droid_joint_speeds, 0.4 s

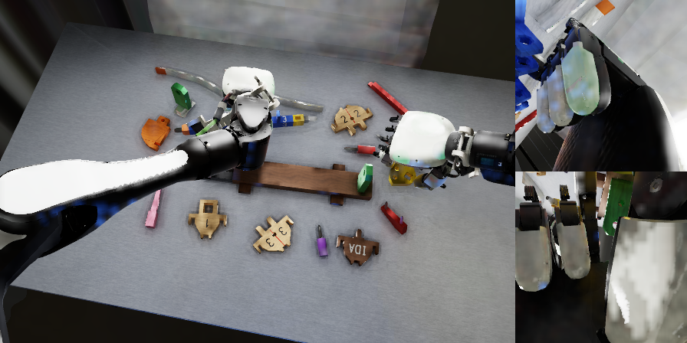R joints -33 -77 108 -84 56 -7, 501 -215 40, -30 17 -94, -51 -86 0, 45, tips 39 108 69, 42 40 79, 24 77 -1, 40 74 -13, 55 71 -26. L joints 23 -92 91 -104 -51 147, 570 74 34, 7 -33 -94, 97 23 -1, 14, tips 21 -90 81, 23 -53 86, 15 -74 13, 32 -73 3, 49 -72 -7. Camera 152 16 750, 40 6 -92, 14 -99 0

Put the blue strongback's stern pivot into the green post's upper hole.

[0.00, 0.00, 0.00, 0.00, 0.00, 0.00, 1.00, 0.000, 0.000, 0.000, 0.000, 0.000, 0.000, 0.000, 0.000, 0.000, 0.000, 0.000, 0.000, 0.000, 0.000, 0.000, 0.00, 0.00, -0.02, 0.00, -0.01, 0.00, 1.00, 0.000, 0.000, 0.000, 0.000, 0.000, 0.000, 0.000, 0.000, 0.000, 0.000, 0.000, 0.000, 0.000, 0.000, 0.000]
